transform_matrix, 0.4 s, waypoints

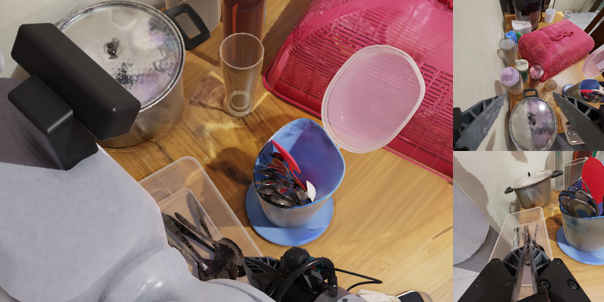R 165 -103 127, 2 84 -54, 94 -20 -29, 4. L 353 293 419, 54 -17 -82, -27 -96 2, 83. Camera -38 -258 971, 33 32 -89, 70 -72 0
right matrix: 0.352 0.936 0.017 0.165 0.502 -0.204 0.841 -0.103 0.790 -0.287 -0.541 0.127; gripper: 0.004
left matrix: 0.794 -0.274 0.543 0.353 -0.216 -0.961 -0.170 0.293 0.568 0.017 -0.823 0.419; gripper: 0.083

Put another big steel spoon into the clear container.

right matrix: 0.312 0.949 0.043 0.157 0.528 -0.210 0.823 -0.103 0.790 -0.234 -0.566 0.101; gripper: 0.000
